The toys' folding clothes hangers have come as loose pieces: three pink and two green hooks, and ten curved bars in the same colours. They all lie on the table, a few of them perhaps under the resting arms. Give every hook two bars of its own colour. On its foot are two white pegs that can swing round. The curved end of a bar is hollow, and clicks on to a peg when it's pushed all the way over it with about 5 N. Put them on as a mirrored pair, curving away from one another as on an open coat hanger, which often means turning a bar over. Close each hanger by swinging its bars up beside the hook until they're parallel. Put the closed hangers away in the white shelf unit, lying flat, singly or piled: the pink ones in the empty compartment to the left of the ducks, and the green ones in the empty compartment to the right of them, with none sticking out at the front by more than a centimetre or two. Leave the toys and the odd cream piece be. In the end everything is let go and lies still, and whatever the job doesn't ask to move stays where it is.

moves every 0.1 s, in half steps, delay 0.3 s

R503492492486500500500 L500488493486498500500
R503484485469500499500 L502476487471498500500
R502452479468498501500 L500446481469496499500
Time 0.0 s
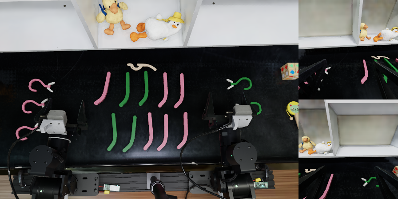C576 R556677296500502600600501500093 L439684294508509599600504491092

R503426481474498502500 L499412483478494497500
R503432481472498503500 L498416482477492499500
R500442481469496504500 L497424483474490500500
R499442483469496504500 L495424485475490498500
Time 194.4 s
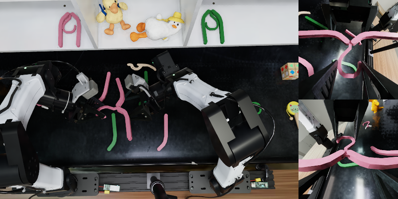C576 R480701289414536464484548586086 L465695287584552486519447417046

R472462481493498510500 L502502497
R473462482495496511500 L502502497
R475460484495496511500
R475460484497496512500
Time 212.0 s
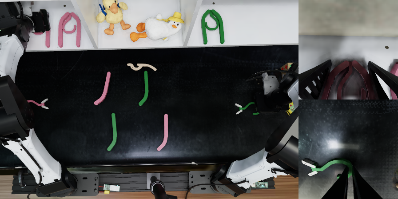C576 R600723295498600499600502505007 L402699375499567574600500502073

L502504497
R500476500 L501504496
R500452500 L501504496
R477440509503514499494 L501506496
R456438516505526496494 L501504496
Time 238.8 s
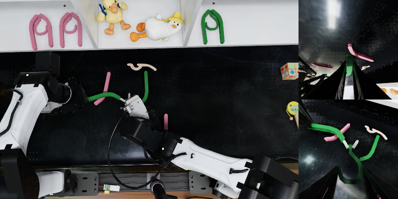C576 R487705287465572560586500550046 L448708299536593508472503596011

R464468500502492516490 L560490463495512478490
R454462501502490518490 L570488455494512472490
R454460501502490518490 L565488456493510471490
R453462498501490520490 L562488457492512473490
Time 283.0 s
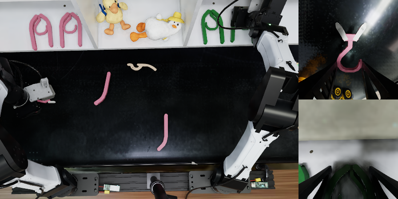C576 R583699378498566575600502502073 L401718295502600497549496413046

R499504497 L497504505504492505490
L497506505502494504490
L496508502502496504490
L498510503
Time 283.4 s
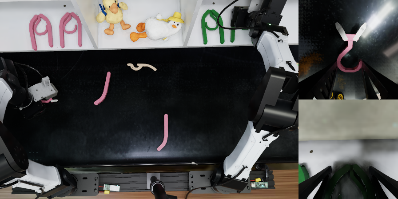C576 R583699378498566575600502502073 L403722295501600498561498421046

L498514499
L497510501
L497504501
L498500503
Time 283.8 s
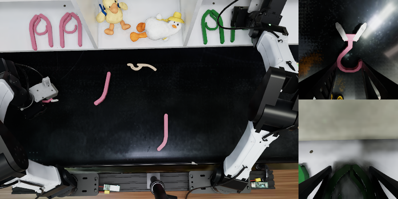C576 R583699378498566575600502502073 L403723296500600499562499422046

L498500503
L498500503
hold
hold
hold
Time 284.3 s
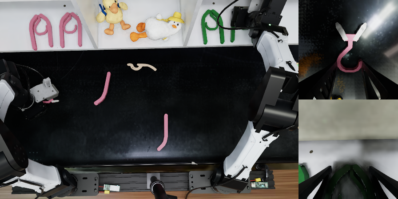C576 R583699378498566575600502502073 L403724295500600499562499422046

hold
hold
hold
hold
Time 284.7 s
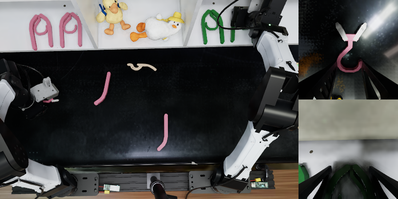C576 R583699378498566575600502502073 L403724296500600499563500422046

hold
R501502498497500501494 L498490499500500500523
R501502498497500501494 L498480499500500500523
L499462502500500500520
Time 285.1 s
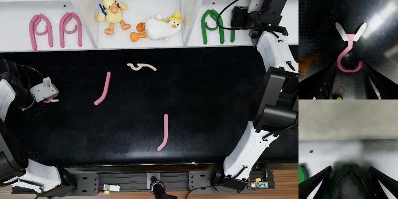C576 R583699378498566575600502502073 L403724296499600499563500422046

L496448507
L490442519509500504500
L490444527523500494500
L493452522532500480500
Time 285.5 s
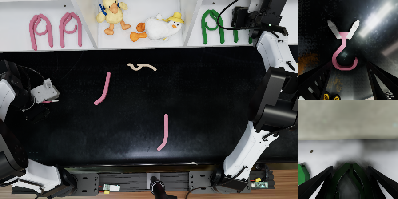C576 R583699378497566575600502502068 L404724293501600496563496423068

R502496504 L500456519538500468500
R502496504 L503460514541502460500
R502496504 L514466512543504456500
R502496504 L519468508544506455500
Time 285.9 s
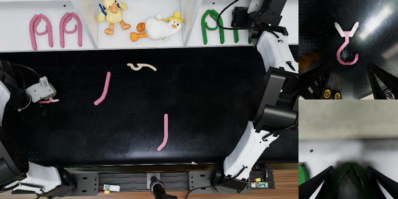C576 R583699378497567574600502502067 L403719294506600501564497423068

R502496504 L524470507544506455500
R502498504 L522468510546506456500
R502498504 L522474510547506457500
R502498504 L519480510547506454500
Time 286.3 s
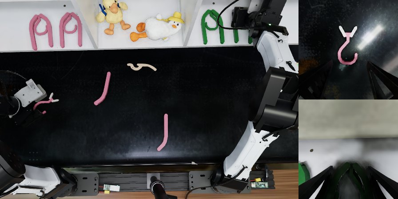C576 R583699378497567574600502502067 L403717294526595516565495425068

R502498504 L518490509542506458500
R502498504 L515494510540506461500
R502498504 L512488510531504475500
R502498504 L509484511523502484500
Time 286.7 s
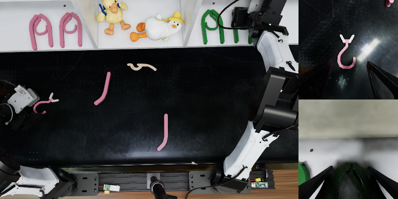C576 R583699377497568574600502502067 L405716294544584533565496424068

R502498504 L506482509515502491500
L504484505512500493500
L502486504509498494500
L501488503509498494500
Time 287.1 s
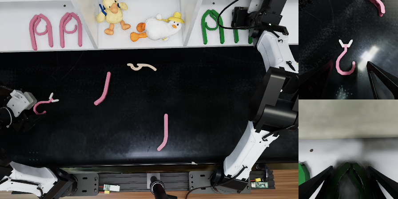C576 R583699378497568574600502502067 L406716295554574540563497422068

L501490503506498494500
L500492500
L500496500
hold
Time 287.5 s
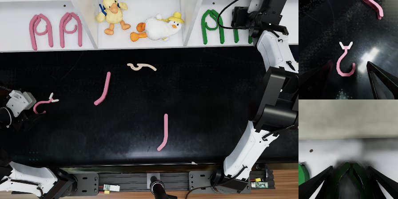C576 R583699378497567574600502502067 L406715295555572542563498422068

hold
hold
R500486500503500499525 L496512499500498500500
R500472500506500499525 L492524497499496502500
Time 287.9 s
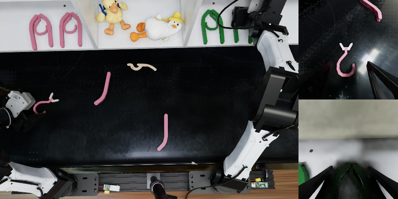C576 R583699378497567574600502502067 L407715295556570544563498422068

R498458496514500500513 L492532497500494500500
R497444491522498500500 L496532495
R493446474518498502500 L501522496
R491440458512498503500 L501512498
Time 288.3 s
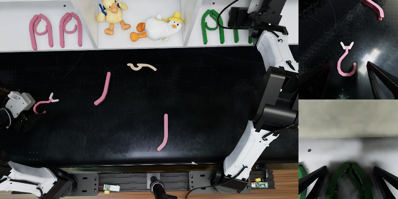C576 R584699378498567574600501501092 L406716295555570545564499423068

R486440441508498503500 L500506500
R480442425506498502500 L500506500
R473448418503498502500 L500506500
R468450417502498501500 L500506500
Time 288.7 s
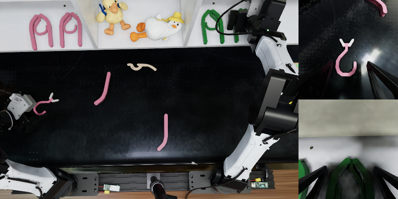C576 R583699375499565576600501501092 L405719295555570545564499423068

R464456416500498500500 L500508500
R461466414497498501500 L497510501
R455472415497498501500 L496512502
R447476417497496501500 L495514504
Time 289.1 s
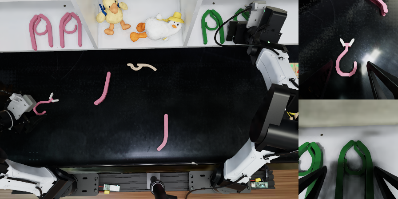C576 R580697362498568573600501501092 L405719295555570545564499423068

R444480418497498501500 L495512504
R444484418496498502500 L494512506
R444486418496500502500 L495508504
R446488419496502502500 L496504502
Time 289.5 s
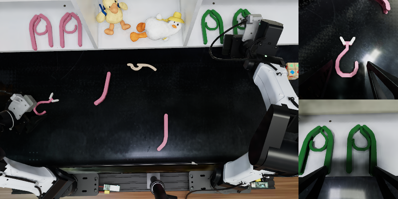C576 R575697349499572570600501501092 L405722295555570545565498424068

R445488420496502502500 L496498502
R443492422496502502500 L496498502
R445494423497502505500 L495498504
R445498423495504504500 L495498504
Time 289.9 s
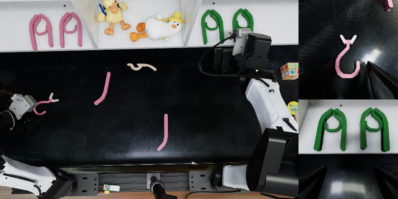C576 R567698336498576565600500503092 L405723295555570545565498424068

R445500423495504504500 L495498504
R444502425495504504500 L495498504
R446504426497506505500 L496498502
R447504427497506505500 L496498502
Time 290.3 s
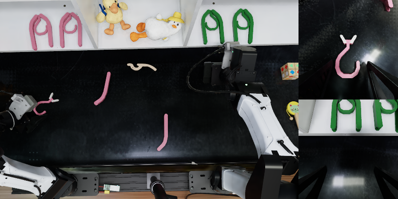C576 R559700326498580561600500503092 L405723295555570545565498424068

R447506427495508504500 L496498502
R447508427495508504500 L496498502
R448510430495508504500 L496498502
R451512429495510504500 L496498502
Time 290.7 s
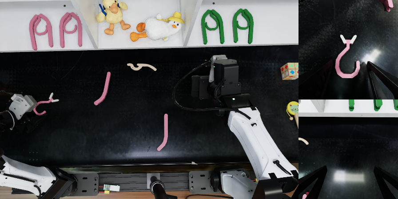C576 R548702313498584555600500505092 L405723295555570545565498424068

R450514431495510504500 L498498503
R450514431497512505500
R452516435496512507500
R454516436496514507500
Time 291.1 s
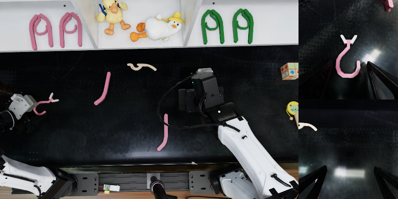C576 R538705302498587549600499506092 L404723295555570545565498424068

R458516444494514506500
R465518448494514506500
R481512466497512505500
R484508473497512505500
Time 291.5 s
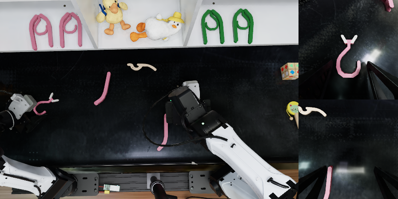C576 R528708292498589545600499506092 L404723295555570545565498424068

R484510473493510503500
R485506478495506504500
R483498486497506505500
R479494488497504508500
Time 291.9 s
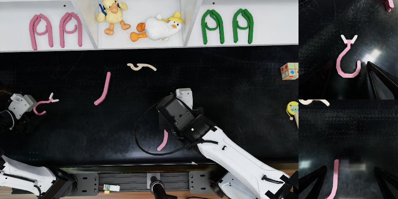C576 R524711286500591541600498503092 L404723295555570545565498424068

R479492491497504508500
R478490493496504509500
R475492491496502509500
R477492492496502509500
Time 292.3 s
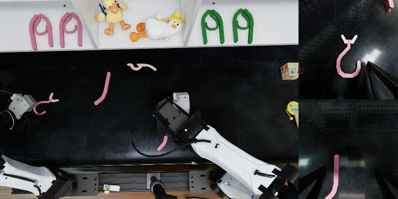C576 R523713283503593536600496502092 L404723295555570545565498424068

R478492490496502509500
R476492489498502511500
R473494490498502511500
R473498490499502509500
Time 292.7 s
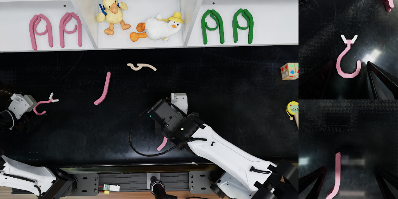C576 R522714283504594534600496501092 L404723295555570545565498424068

R477494495501502510500
R481490497502502511500
R483486501502502511500
R483488501502500511500
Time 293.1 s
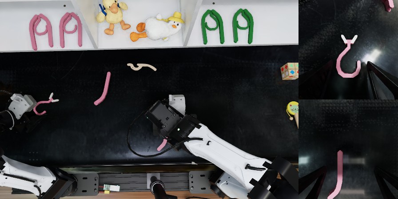C576 R521715281504595532600496501092 L404723295555570545565498424068

R483486501502500511500
R483486501502500511500
R484486499503500509500
R487486501504500508500
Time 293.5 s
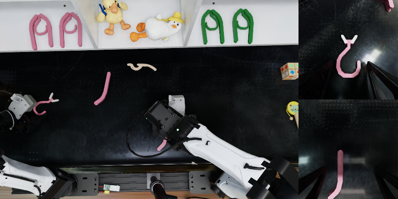C576 R520716281504595531600496500092 L404723295555570545565498424068

R491490503503500507500
R496494502
hold
hold
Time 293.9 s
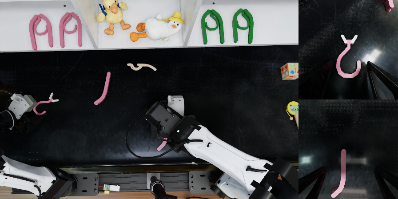C576 R519715280501595532600499501092 L404723295555570545565498424068

hold
hold
hold
R497512505501500498460
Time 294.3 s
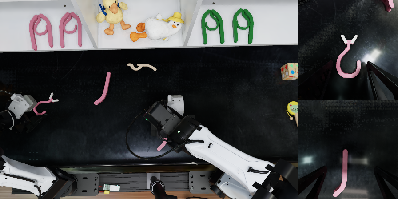C576 R518714281499595532600501501092 L404723295555570545565498424068

R493522507501500498460
R493530507499500497469
R499538502496500492487
R501536498496500492494
R502532497496500492500
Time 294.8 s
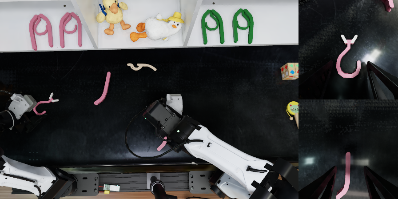C576 R516714282497594534600503501050 L404723295555570545565498424068

R505524496496500495500
R505524496496500495500
R502526497496500495500
R502532497496498492500
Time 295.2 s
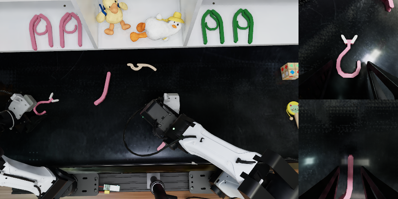C576 R515717283497594534600503501041 L404723295555570545565498424068

R502532497496498492500
R505526496497500493500
R506518494496500495500
R507516493496500495500
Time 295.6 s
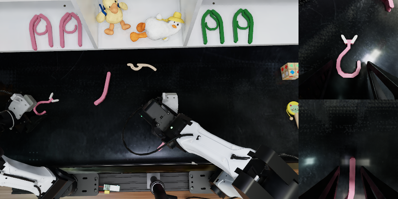C576 R514719284497594534600503501041 L404723295555570545565498424068

R508516491497498493500
R508516491497500493500
R508516491497500493500
R509514494
R508508496
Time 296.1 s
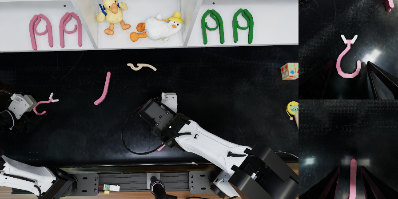C576 R513720285498594534600502501041 L404723295555570545565498424068

R507506497
R507506497
R507504497
R507504497
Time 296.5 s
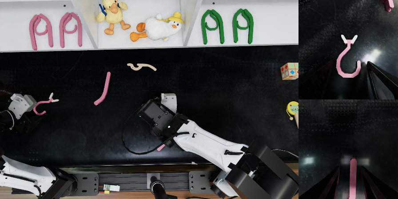C576 R513722284499594533600501501041 L404723295555570545565498424068

R505504496
R505504496
hold
hold
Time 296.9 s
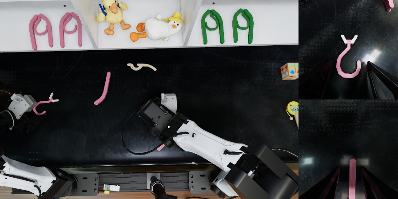C576 R514722284499594533600500501041 L404723296555570545565498424068

hold
hold
R500498500499500502460 L500500500500500500460
R500498500499500502460 L500500500500500500460
R500498500499500502485 L500500500500500500460
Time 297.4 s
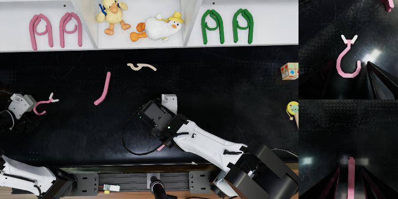C576 R514722284500594533600500501041 L404723296555570545565498424068

R500498500499500502490 L500500500500500500460
R500498500499500502490 L498500499500500500460
R500498500499498502490 L500502500500500500460
R498498499
